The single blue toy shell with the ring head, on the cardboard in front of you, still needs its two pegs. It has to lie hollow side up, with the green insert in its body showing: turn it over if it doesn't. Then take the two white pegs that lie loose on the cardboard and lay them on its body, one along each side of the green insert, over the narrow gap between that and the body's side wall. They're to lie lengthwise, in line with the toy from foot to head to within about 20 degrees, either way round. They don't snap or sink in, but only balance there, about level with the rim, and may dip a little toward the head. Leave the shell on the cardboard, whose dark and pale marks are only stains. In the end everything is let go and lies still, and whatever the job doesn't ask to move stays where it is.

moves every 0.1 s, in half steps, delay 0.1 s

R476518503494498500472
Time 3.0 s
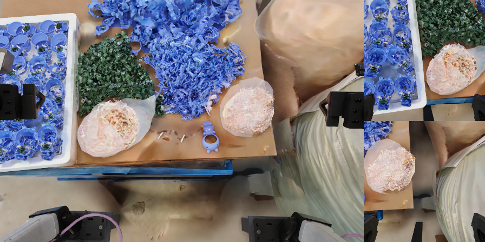C572 R590628304500588547600500499083 L414627309501589546600500497090

R454536507488496499472
R434552510484496499486
R432556510484500499500
R439556512484504499500
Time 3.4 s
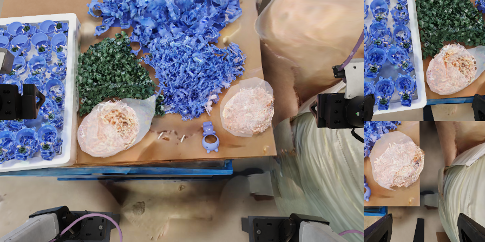C572 R579635305497592540600501506062 L414627309501589546600500497090

R441556514486506497500
R441556514488506497500
R441556514488506497500
R441554514488508499500
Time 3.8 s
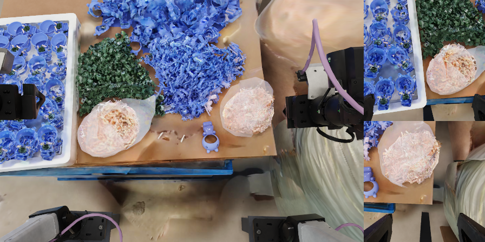C572 R569643306497594533600500509062 L414627309501589546600500497090

R439554516488506499500
R437556514488506497500
R437558514488506497500
R437558512488506497500
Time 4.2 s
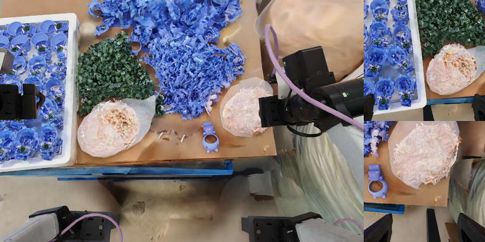C572 R557652308497596526599500510062 L414627309501589546600500497090

R437558512488504497500
R436558510488504497500
R436558510486504497500
R437556512488504497500
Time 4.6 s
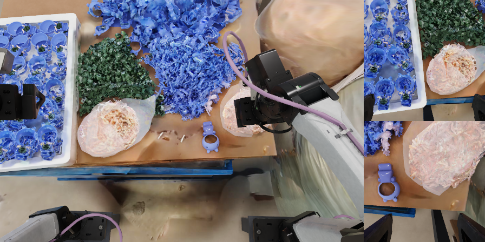C572 R546662309498598518599500512062 L414627309501589546600500497090

R439556514488502497500
R437554516490502499500
R437552516490502501500
R439558514490502501500
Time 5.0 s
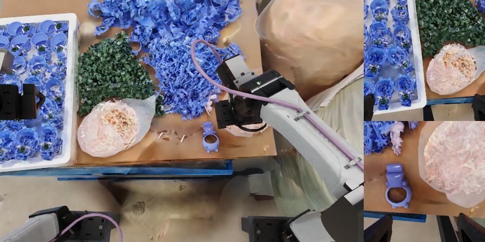C572 R536673311500599511599499513062 L414627309501589546600500497090

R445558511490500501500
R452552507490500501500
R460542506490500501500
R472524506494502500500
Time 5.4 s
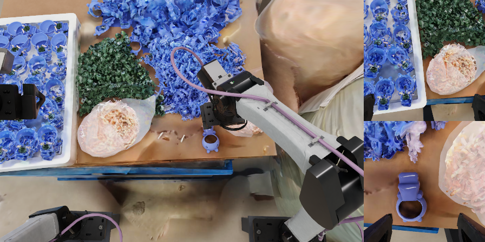C572 R529682313500600506599499514062 L414627309501589546600500497090

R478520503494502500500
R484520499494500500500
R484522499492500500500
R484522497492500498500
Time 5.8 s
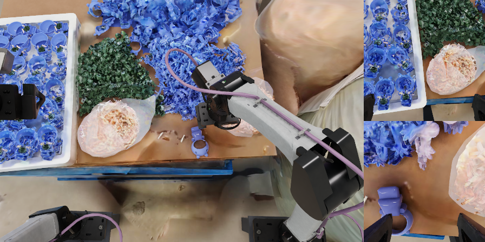C572 R527686313499600504599500514062 L414627309501589546600500497090

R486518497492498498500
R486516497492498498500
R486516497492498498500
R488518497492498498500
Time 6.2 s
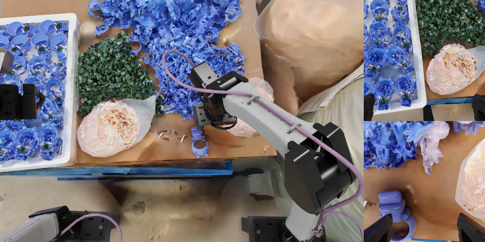C572 R525689314499600502599500515062 L414627309501589546600500497090

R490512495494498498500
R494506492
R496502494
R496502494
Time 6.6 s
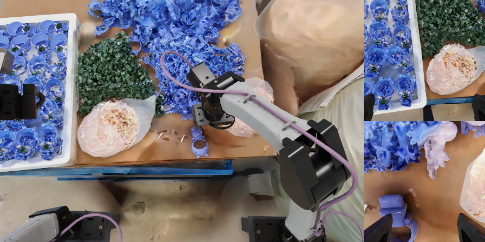C572 R524690314499600501599501515062 L414627309501589546600500497090

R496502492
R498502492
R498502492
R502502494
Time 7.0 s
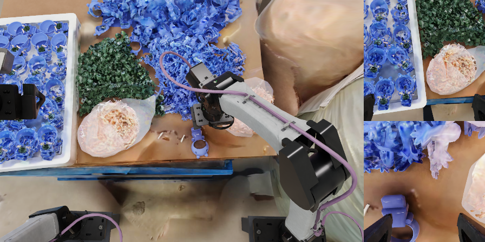C572 R523690314499600501599501516062 L414627309501589546600500497090

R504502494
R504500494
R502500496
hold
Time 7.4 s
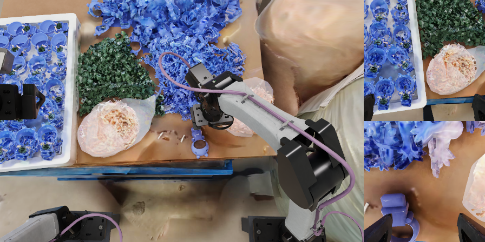C572 R524690313500600499599500516062 L414627309501589546600500497090

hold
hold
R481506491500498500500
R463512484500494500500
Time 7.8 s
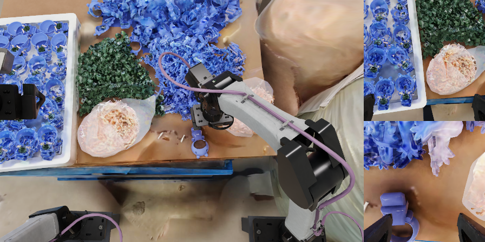C572 R523690312500600499599500517062 L414627309501589546600500497090

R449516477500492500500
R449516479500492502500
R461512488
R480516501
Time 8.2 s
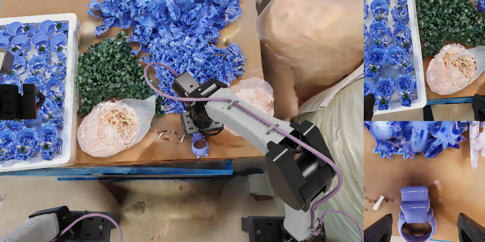C572 R516693308501600497598499522062 L414627309501589546600500497090

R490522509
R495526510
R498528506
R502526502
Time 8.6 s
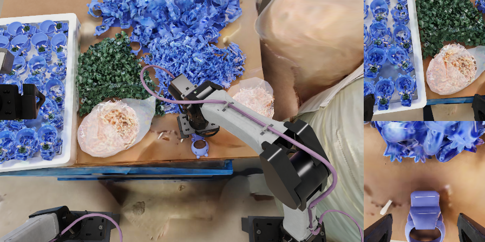C572 R514695309500600498598500521062 L414627309501589546600500497090

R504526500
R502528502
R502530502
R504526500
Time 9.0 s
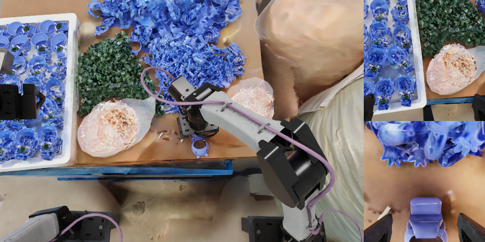C572 R514698309500600499598501521062 L414627309501589546600500497090

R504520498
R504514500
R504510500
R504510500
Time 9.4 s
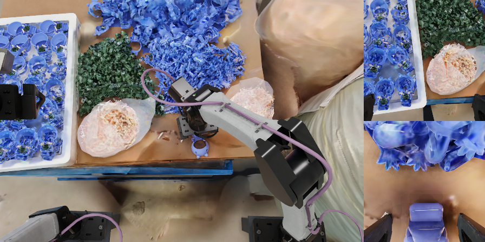C572 R514699309500600499598501521062 L414627309501589546600500497090

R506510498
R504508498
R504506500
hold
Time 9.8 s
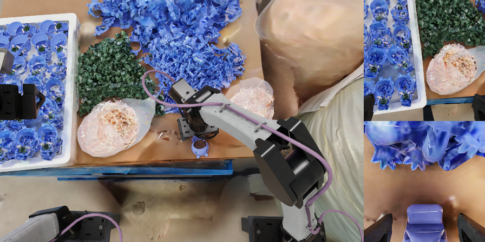C572 R514700308500600499598500521062 L414627309501589546600500497090

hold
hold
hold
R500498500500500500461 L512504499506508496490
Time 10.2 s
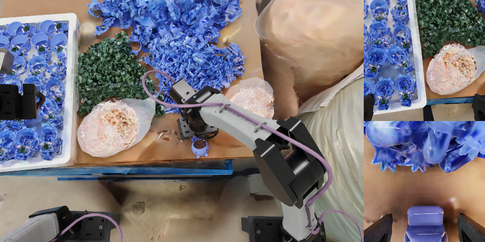C572 R514700309500600499598501521062 L414627309501589546600500497090

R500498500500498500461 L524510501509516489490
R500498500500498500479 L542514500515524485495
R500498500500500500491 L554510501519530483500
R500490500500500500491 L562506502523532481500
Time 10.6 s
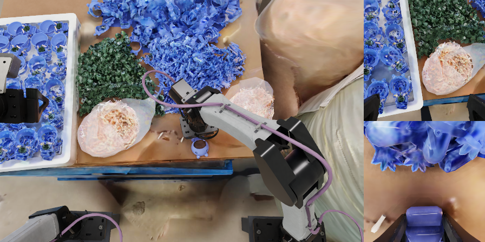C572 R514700309500600499598501521033 L417631308509587548599495491080

R500480500500500500491 L566504504525534480500
R500468500 L570504506525534478500
R500454500 L573504508527534478500
R496440504502498502490 L571502508527534478500
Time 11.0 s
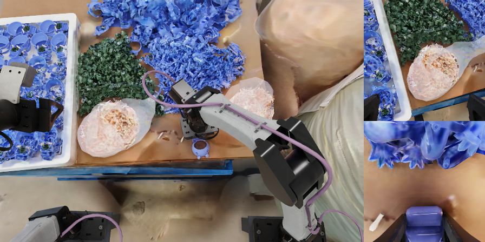C572 R515700308501600497598500521033 L426635307523582552597488477080

R494432504504498504490 L571502508527536478500
R494426504515488515490 L571500508527536478500
R494420504524480527490 L573500508527536478500
R492418504530474534490 L572500506527536478500
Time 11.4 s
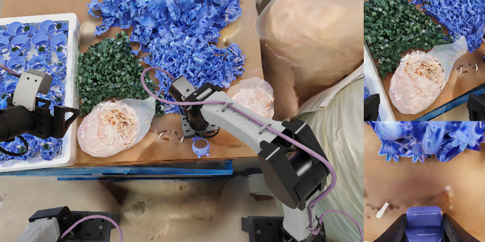C572 R515692306496600501597504525033 L436639307540574554590480461080

R485422511534470538490 L572498504529534478500
R479430519537470542490 L570496504529534478500
R479434521537468542490 L570494504529534478500
R477432521537468544490 L570494504529536478500
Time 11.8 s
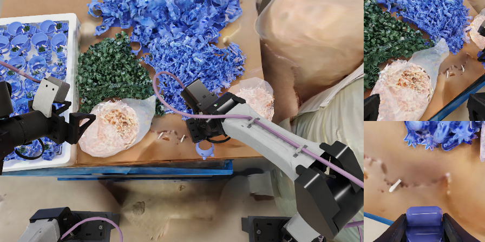C572 R516686305482598511592513537033 L444643307552566554583477449080

R473428524539466544490 L570494504529536478500
R471424522541466546490 L570494502529536478500
R471422520543466546490 L570492500531534476500
R471420520543466546490 L570490500531534476500
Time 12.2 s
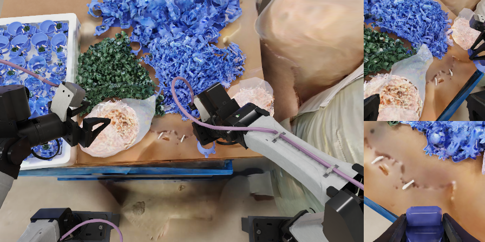C572 R515680305463591519583523551033 L453647307565557550572475435080

R469418520543466546490 L568490500529534476500
R469416520545464547490 L568486500529534476500
R469416516545464547490 L568492500527534474500
R471412512545464547490 L568496498525534475500
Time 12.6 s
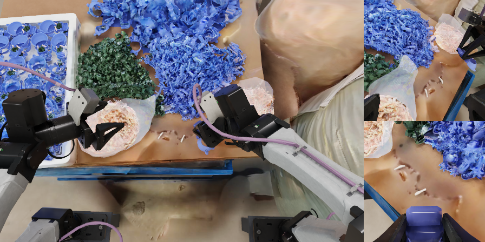C572 R514674306444579525570529565033 L462649307577545545559477423080

R469408512547464547490 L568496498525534475500
R471406510547464547490 L566490500527534474500
R472404508547464547490 L566488498527532474500
R474404506547464547490 L566486496527532474500
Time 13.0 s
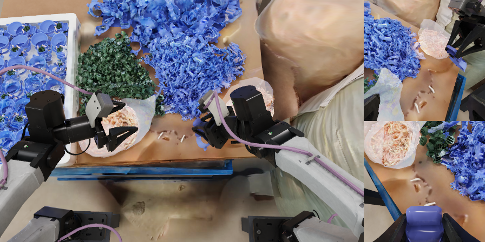C572 R512666306425561526553531579033 L472654307588533535543478413080

R476402503549462549490 L568484494527534474500
R476402501551462549490 L566482494529534474500
R478400499551462549490 L566482492529534474500
R480398495551464547490 L564480490529534474500
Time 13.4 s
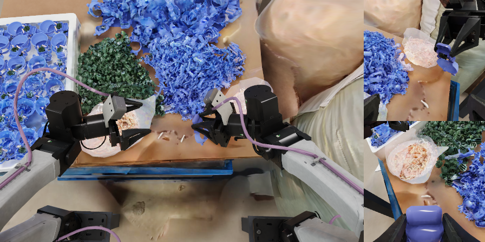C572 R510660306413544523538529588033 L480656307594523526530481407080

R482402495549464545490 L561476488527532474500
R486420495540472536490 L543474489523524481500
R490432495538474532490 L539472490521522483500
R492442492534478528490 L533472490519520483500
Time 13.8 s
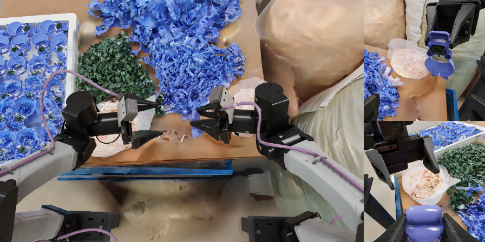C572 R508650306404524516521519596033 L488656306598513516517488402080

R496446494530480526490 L535480490515520485500
R496450496525482523490 L532478492515518487500
R498456496521486519490 L524474495515514489500
R498460496521486519490 L522472497515516489500
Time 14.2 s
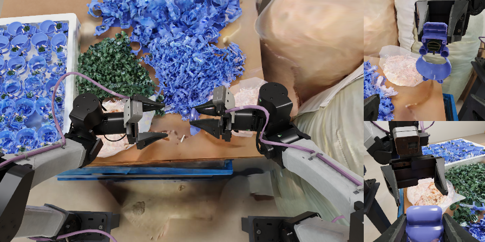C572 R507647305402515511513513598033 L492656305599508510511490401080

R500462496521486519490 L524478497513516487500
R500464496523486521490 L526482496511518487500
R502462496523484523490 L526482494513520487500
R502464496521488519490 L520478493511516489500
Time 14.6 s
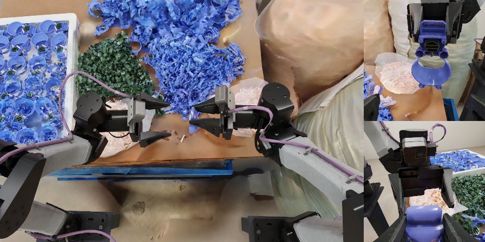C572 R507645305400507506506509599033 L494656306600504505505493400080

R504466496519492513490 L514478493512512491500
R504468496517496509490 L510482493508508496500
R504474496512498507490 L508488496506508498500
R504480498510498505490 L508490496504506498500
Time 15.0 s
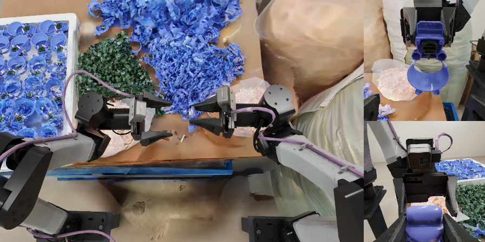C572 R507643305400503503503504600033 L495654305600501502502497400080

R504482500508498504490 L508492496502506498500
R504486500508500504490 L506494496
R502490500 L504498498
R500492500
